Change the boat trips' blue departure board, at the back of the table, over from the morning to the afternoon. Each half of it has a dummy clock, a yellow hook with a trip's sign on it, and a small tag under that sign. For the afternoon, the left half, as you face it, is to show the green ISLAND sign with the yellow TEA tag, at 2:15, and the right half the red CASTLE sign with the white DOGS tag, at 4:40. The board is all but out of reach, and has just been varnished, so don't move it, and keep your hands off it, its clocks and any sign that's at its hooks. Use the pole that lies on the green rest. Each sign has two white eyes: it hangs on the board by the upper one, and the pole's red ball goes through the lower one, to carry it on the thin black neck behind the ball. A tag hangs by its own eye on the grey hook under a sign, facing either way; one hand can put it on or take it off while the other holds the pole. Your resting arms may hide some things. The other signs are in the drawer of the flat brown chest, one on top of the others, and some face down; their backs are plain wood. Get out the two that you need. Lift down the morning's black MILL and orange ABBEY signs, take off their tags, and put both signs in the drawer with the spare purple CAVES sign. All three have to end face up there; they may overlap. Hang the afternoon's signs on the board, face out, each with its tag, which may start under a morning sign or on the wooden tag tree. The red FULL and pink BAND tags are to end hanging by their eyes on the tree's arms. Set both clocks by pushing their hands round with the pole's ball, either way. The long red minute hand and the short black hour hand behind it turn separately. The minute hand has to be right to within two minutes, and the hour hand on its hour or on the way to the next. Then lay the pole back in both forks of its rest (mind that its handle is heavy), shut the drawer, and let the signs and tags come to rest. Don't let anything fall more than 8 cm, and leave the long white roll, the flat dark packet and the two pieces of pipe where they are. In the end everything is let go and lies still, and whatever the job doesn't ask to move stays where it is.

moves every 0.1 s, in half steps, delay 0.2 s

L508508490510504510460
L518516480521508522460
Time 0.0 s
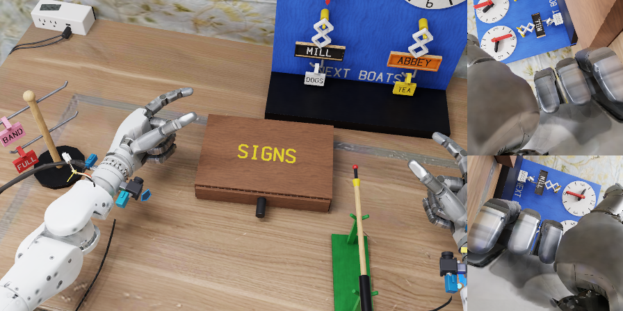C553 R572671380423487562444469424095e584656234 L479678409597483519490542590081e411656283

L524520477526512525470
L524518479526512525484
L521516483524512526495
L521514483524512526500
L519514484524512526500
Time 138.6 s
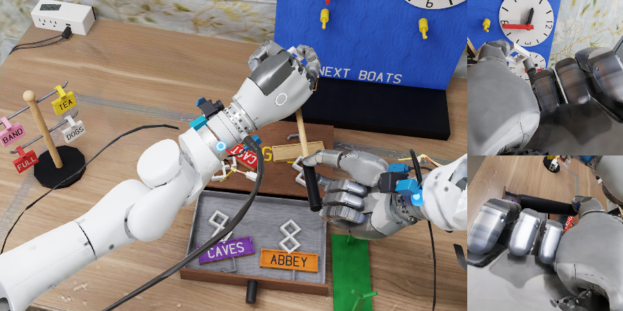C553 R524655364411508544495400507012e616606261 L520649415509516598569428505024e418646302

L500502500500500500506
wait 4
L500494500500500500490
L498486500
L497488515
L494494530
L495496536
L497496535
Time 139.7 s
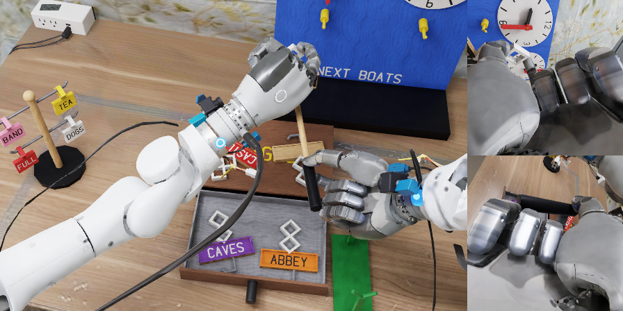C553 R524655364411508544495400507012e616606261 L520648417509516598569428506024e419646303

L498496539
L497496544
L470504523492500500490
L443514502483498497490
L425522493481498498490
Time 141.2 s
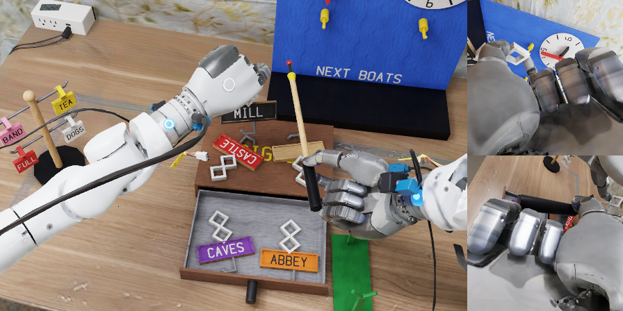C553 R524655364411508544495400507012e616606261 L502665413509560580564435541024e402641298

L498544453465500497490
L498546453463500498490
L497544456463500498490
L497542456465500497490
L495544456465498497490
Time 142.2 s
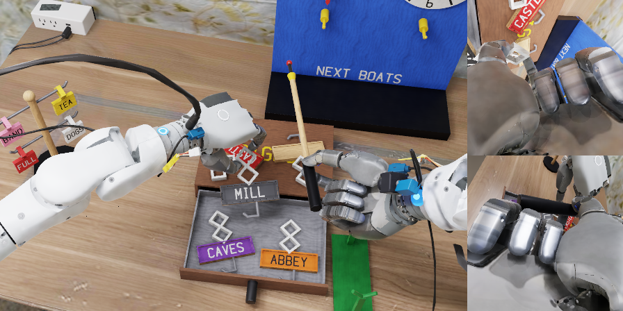C553 R524655364411508544495400507012e616606261 L501688390514596525560472575024e399641296

L530538457469500496490
L545530462475500497490
L546520466481502498490
L540514475485500499490
L533512483489500498490
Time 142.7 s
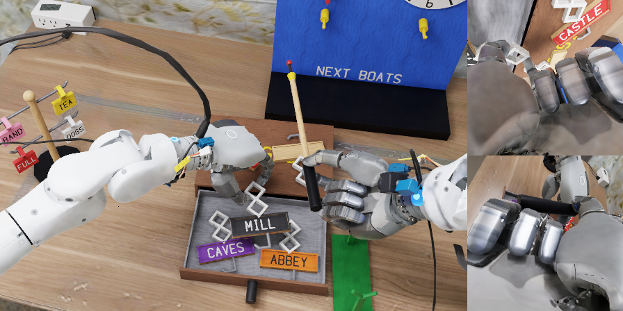C553 R524655364411508544495400507012e616606261 L509698379516599498558492581024e404643297

L531508483491500498490
L526508486494500499490
L522506489494500499490
L516504490
L513504493496500501490
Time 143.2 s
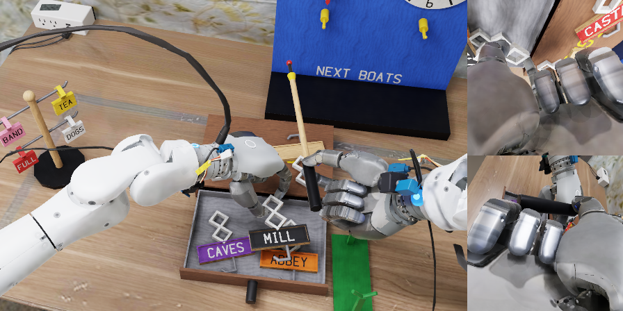C553 R524655364411508544495400507012e616606261 L515700375518598491558497582024e409645298

L513504493
L515502493496502499490
L515504493
L509502496
L505500497
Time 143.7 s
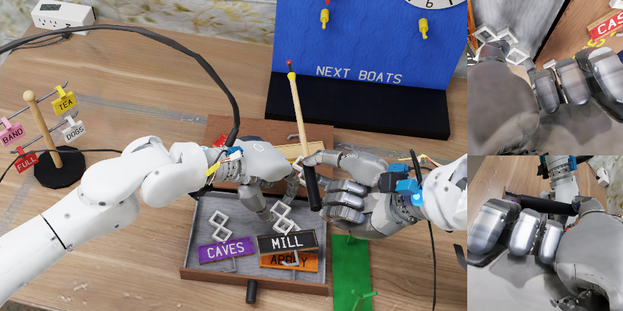C553 R524655364411508544495400507012e616606261 L518701374518598488558499581024e411646299

hold
hold
L500516500
L498528502
L498534498
L500528498
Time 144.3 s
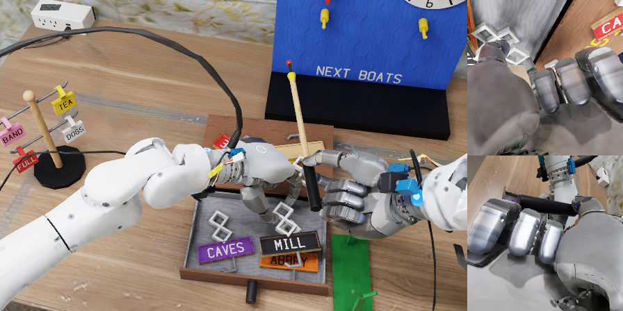C553 R524655364411508544495400507012e616606261 L518705374518598489558499581024e412646299

L502516498
L502514498
L500514498
L500516498
L500516498
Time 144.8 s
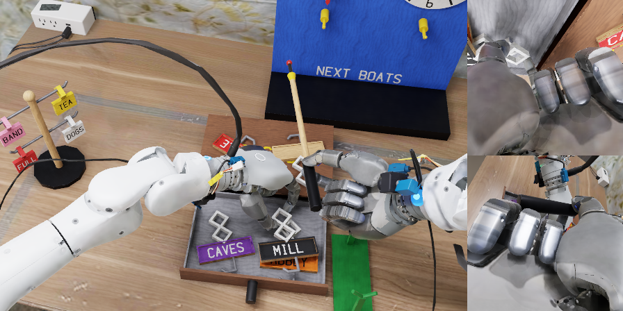C553 R524655364411508544495400507012e616606261 L518709374518598489558499581024e413647299

L501518496
L501512496
L501506496
L502502498
L500504498
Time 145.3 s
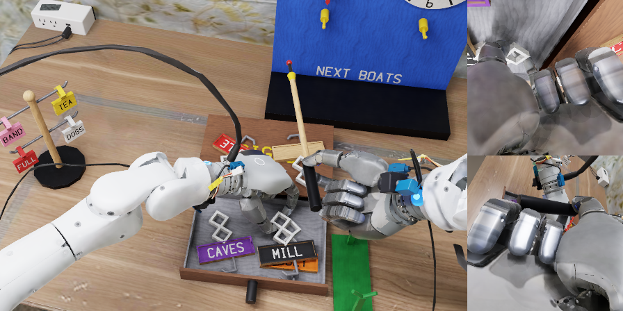C553 R524655364411508544495400507012e616606261 L518711374518598489558499581024e413647299

L500502498
hold
L500500498500500498516
L500500500500500498516
L498500500498500500509
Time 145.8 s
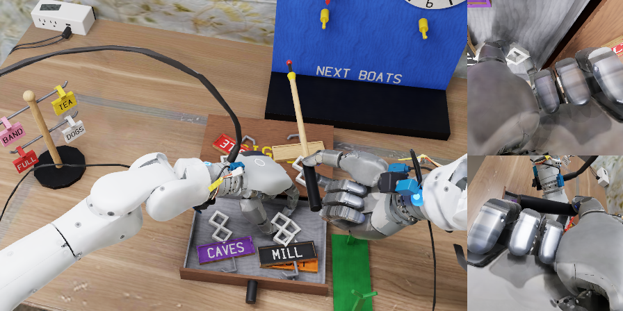C553 R524655364411508544495400507012e616606261 L518711374518598488558499581030e413647299

hold
L501498504
hold
hold
hold
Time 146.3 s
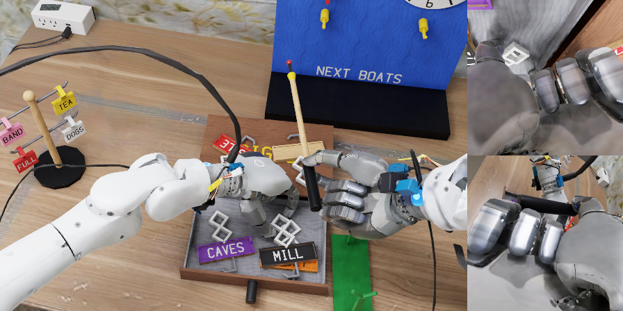C553 R524655364411508544495400507012e616606261 L518712374518598488558499581035e413647299

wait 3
L500484500
L500468500
L493444508502496500500
L486430511502492500500
L472450522502480500500
L459480529500470500500
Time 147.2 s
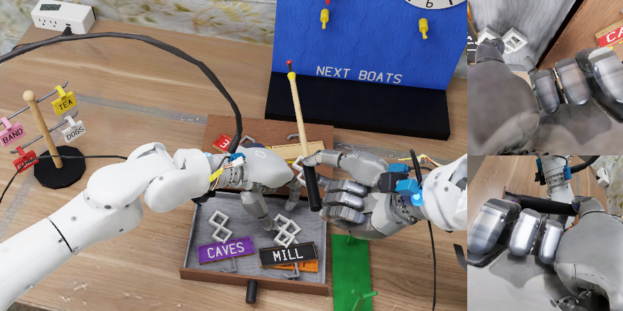C553 R524655364411508544495400507012e616606261 L517700376519598489555499584035e411647298

L451498529498466502500
L451498529498466502500
L453496530500466500500
L455496530500466500500
L456496525498466500500
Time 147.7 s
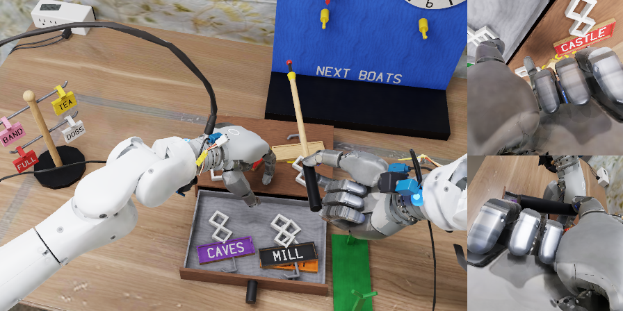C553 R524655364411508544495400507012e616606261 L506698384520598494530499595035e409649294

L459494527498466500500
L463494526500468500500
L470494523500474498500
L475496516498480498500
L484498510500488500500
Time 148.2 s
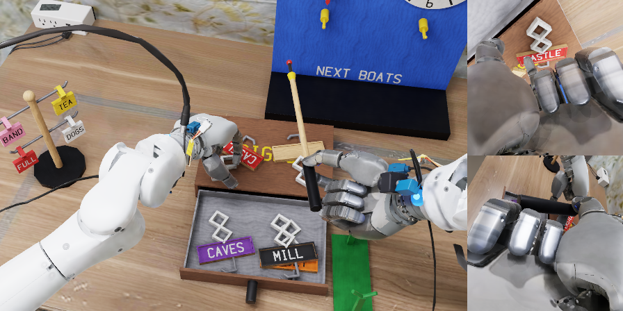C553 R524655364411508544495400507012e616606261 L495696392521598500501500600035e411652291

L489498508500490500500
L488500509500490500500
L487500507500490500500
L487500507500490500500
L489500506500490500500
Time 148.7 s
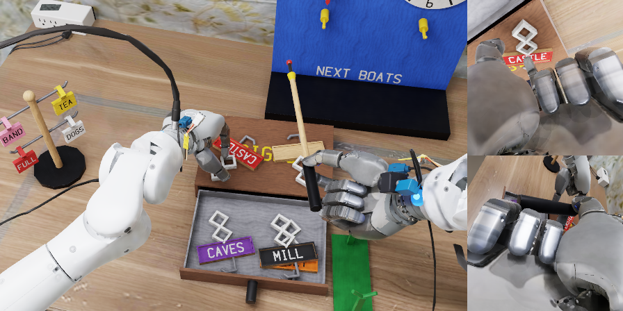C553 R524655364411508544495400507012e616606261 L491695395521598502491500600035e413653290

L489500506498492500500
L489500506498492500500
L493498506
hold
hold
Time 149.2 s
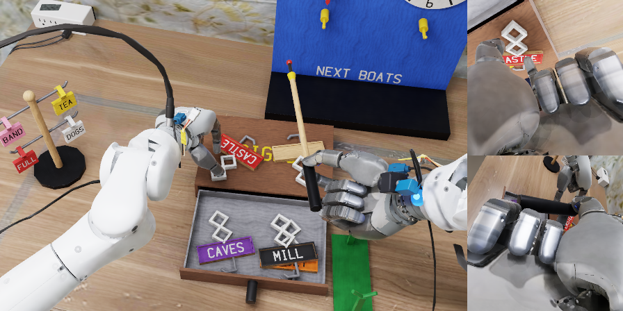C553 R524655364411508544495400507012e616606261 L489695396521598503485501599035e414653290

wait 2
L500516500
L498528502
L500532498
L499530496
L501520496500500500500
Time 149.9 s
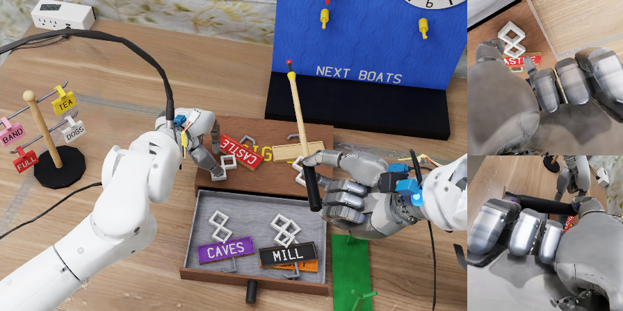C553 R524655364411508544495400507012e616606261 L489698397521598503485500599035e415654290

L501518496
L501518496
L499520496
L501520496
L501518496
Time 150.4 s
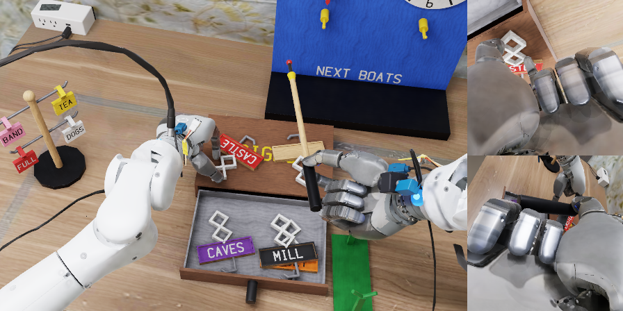C553 R524655364411508544495400507012e616606261 L489702397521598504484500599035e415654289

L501512496
L501506496
L501504496
L501504496
hold
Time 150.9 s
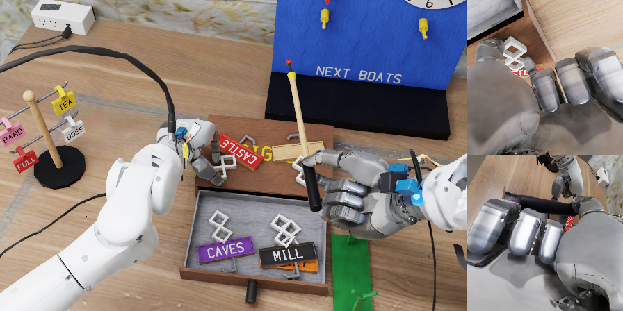C553 R524655364411508544495400507012e616606261 L489704397521598503484500599035e416655289

hold
hold
L500502500500500500481
L500504500500500500481
L500504500500500500494
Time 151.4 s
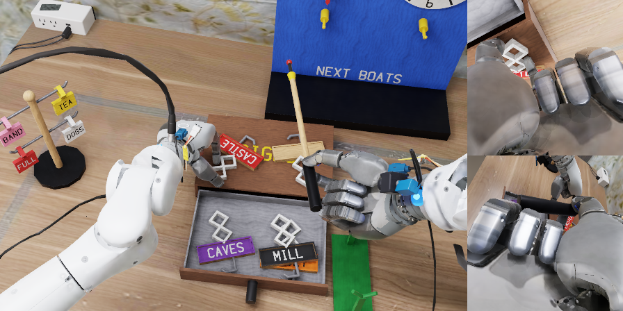C553 R524655364411508544495400507012e616606261 L489704396521598503485500599026e416655288

hold
hold
hold
L500504498500500500507
hold
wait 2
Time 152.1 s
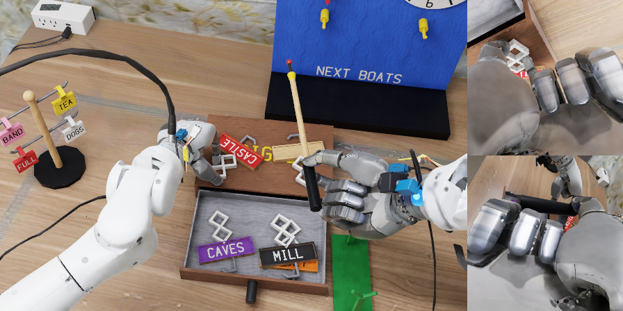C553 R524655364411508544495400507012e616606261 L489704397521598504485499599024e415655288

L500488498500500500490
L500474498
L497442505500500502490
L496414511503502504490
L499408525510512510490
L498422531512520520490
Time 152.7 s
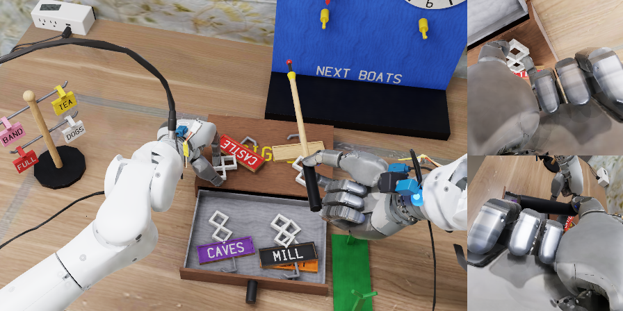C553 R524655364411508544495400507012e616606261 L489695395519598501487501599024e414652292

L495436534512524526490
L497436535514526526490
L496438538514526526490
L493442536512526528490
L495440536512526528490
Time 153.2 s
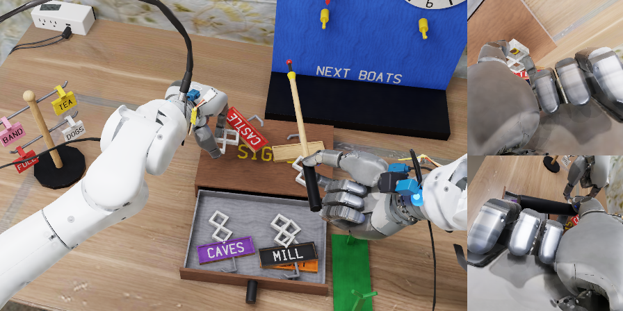C553 R524655364411508544495400507012e616606261 L489684400500600506508494600024e410644301

L495438536514526528490
L495438536514526526490
L495440536512526526490
L495442536512526528490
L497440535512526528490
